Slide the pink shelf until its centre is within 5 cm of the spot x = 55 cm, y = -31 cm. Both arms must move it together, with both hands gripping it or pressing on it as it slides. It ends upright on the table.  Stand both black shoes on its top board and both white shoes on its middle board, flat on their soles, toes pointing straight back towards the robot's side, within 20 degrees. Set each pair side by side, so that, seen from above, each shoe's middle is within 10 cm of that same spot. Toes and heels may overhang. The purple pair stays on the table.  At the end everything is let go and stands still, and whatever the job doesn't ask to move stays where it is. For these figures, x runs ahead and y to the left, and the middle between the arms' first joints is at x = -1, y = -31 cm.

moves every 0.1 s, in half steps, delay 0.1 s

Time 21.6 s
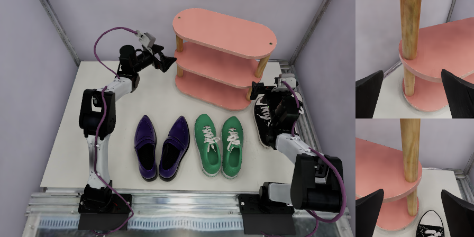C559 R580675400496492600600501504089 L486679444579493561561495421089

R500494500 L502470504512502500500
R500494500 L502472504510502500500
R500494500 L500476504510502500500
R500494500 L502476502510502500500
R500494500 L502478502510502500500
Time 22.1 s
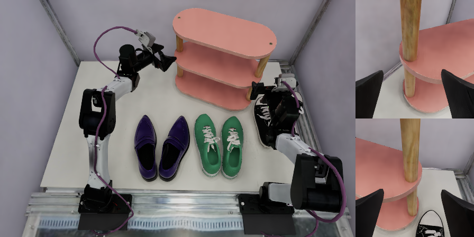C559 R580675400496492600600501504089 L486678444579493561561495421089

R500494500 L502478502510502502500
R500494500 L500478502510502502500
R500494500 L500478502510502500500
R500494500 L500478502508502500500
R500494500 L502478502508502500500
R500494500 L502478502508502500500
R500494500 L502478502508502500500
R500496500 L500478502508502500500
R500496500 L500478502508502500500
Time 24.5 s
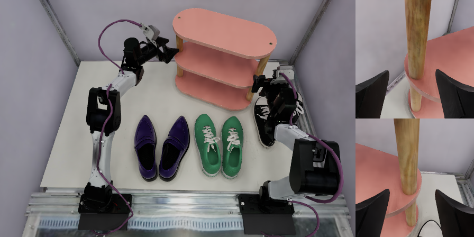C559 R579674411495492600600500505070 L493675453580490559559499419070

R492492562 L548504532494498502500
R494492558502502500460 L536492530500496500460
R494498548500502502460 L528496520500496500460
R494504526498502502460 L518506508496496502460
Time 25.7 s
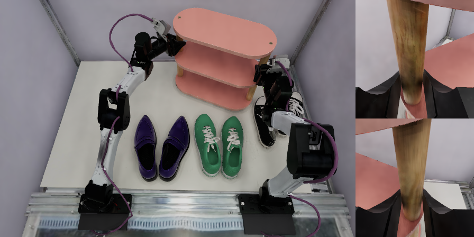C559 R578673420494490599600501506030 L500673457580488559559500419029

R434506538498478500490 L414494476500472500490
R436506532498478500490 L420494482500476502490
R424506532498474500490 L408496482498474502490
R416508532498472500490 L402496478498474502490
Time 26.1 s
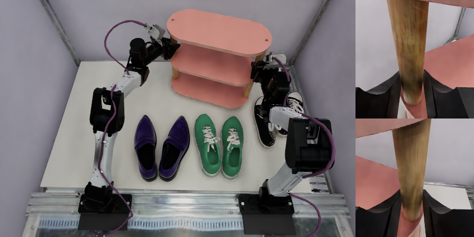C559 R573673424489490599599501512029 L492673453574488566567500425029

R420508528498472500490 L408496478498474502490
R410508530498470500490 L398498476498472502490
R404508530498468500490 L394498474498472502490
R412508528496468500490 L406498476498474502490
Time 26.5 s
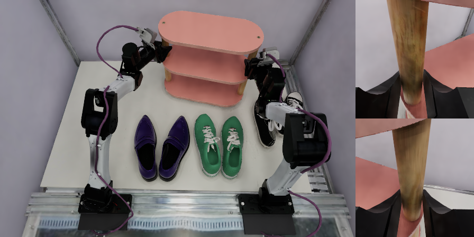C559 R566673429480490597598501520029 L482673449567488573574500432029

R404510530496466500490 L398498474496472502490
R400510530496466500490 L392498472498470500490
R408510524496468500490 L404498472498472500490
R400510524496466500490 L398500470496470500490
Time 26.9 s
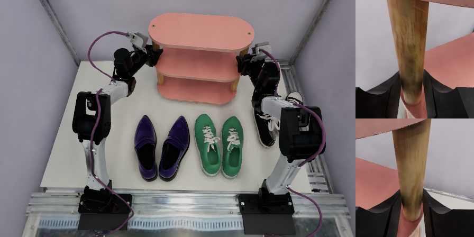C559 R556673434469490595595501531029 L471673444559488580580500440029

R398510526496466500490 L396502466496470500490
R406508526498468500490 L404504468494472502490
R414506520498472500490 L414506472494476502490
R436508508498480500490 L436504484494482500490
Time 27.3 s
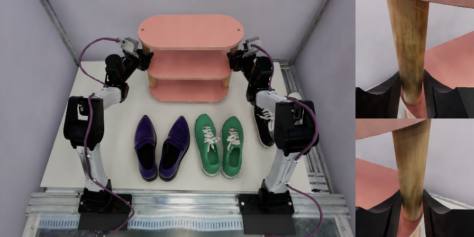C559 R548673438461490591592501540029 L462673440553489584585500447029

R452508502498484500490 L452504488496486500490
R460506496500486500540 L460502492496488500540
R460502496500486500540 L462500490498490500540
R468502478502486500540 L456498474500490500540
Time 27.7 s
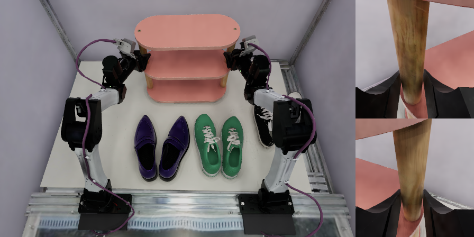C559 R546673438458490590590501543065 L460675439551490585586500449065

R488502464502490500510 L458490454502494500510
R508516444496496500506 L462480432508498504506
R524530424488500498500 L460462422516500506500
R530526418486504496500 L462452418522502508500
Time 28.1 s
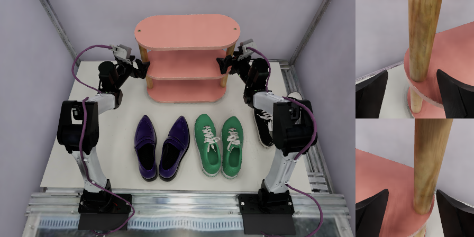C559 R544676432454493589589501546074 L454679432549495587587498451075

R532526418482510494465 L474454418528506512514
R526540416474514490465 L486460418530508518514
R518558418466518488475 L494466422530510522510
R514566414460520486500 L502466426532512524500
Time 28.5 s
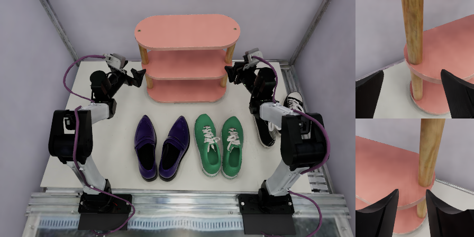C559 R550676418459501591591501541040 L451677420553490584585509448088

R502570410456522486500 L508462428534512526500
R494572404454522484500 L512466430536514528500
R494572400454522484500 L516470430534514528500
R498576400454524482500 L518472432534514528500
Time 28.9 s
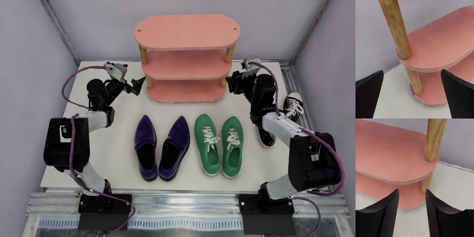C559 R547678406465513593594502535040 L453675413559487580580523445088

R502580398452526482500 L520476432532514528500
R506576420458522484500 L516478446526512522500
R510576418458524486500 L518480446526512520500
R512578414456526486500 L518484446526512522500
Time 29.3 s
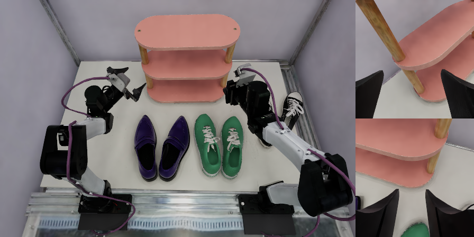C559 R545681395473527592596499529040 L455673406565485574573538444088

R504578398454526486500 L520490438524514524500
R504568410460522488500 L518486444522512520500
R510566410460524488500 L520486444522512520500
R514566408460528488500 L522496442520512522500
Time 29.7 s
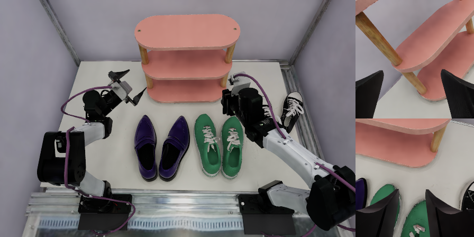C559 R542685383479541589597499523040 L457671399570484569566550444088

R508564398458528486500 L526502436520514524500
R508548412466526488500 L524502444516512520500
R512538416468526488500 L524508446514512522500
R512528416470528488500 L524516446512512522500
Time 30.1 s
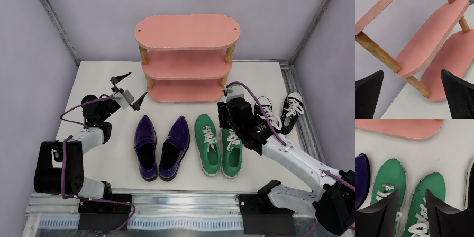C559 R540692370487556582598497518040 L460668392575483564558563448088

R508526406468528486500 L526522440512514524500
R510522418474526488500 L524522446508512520500
R516524418472526484500 L524522446508512522500
R518528414470528480500 L524524444508514524500
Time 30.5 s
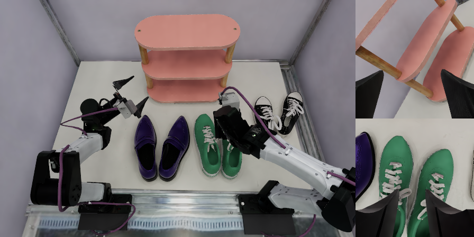C559 R537694358492565575599497513040 L463667385580486558548573451088

R512528404468526478500 L526526438508514526500
R516524422474524480500 L522528448504512522500
R516524424476522478500 L524534444506514524500
R512520424478520476500 L526538438508516528500
